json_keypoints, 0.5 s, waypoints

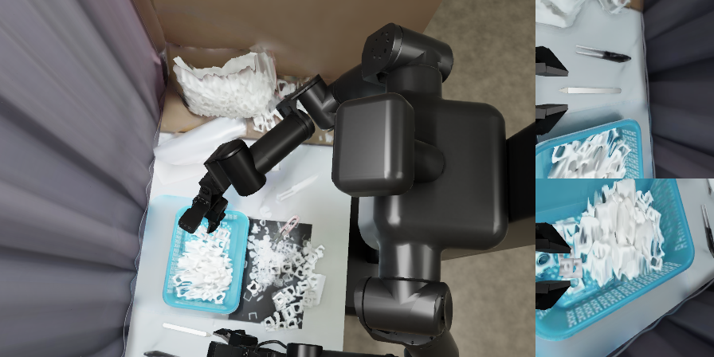R 429 64 80, 21 44 -88, 91 -42 1, 32. L 350 369 106, 68 -7 -73, -10 -99 0, 32. Camera 232 228 1366, 3 -24 -97, -99 -10 0
{"right": {"points": [404.5, 11.6, 184.8, 405.9, 74.9, 79.6, 453.0, 53.1, 79.9]}, "left": {"points": [268.3, 377.1, 193.8, 347.2, 343.0, 106.1, 352.5, 394.9, 106.2]}}

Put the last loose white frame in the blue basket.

{"right": {"points": [319.8, -37.6, 203.7, 361.0, 14.9, 100.5, 386.0, -31.5, 100.4]}, "left": {"points": [268.5, 377.1, 193.9, 347.3, 342.0, 106.2, 352.9, 395.9, 106.4]}}
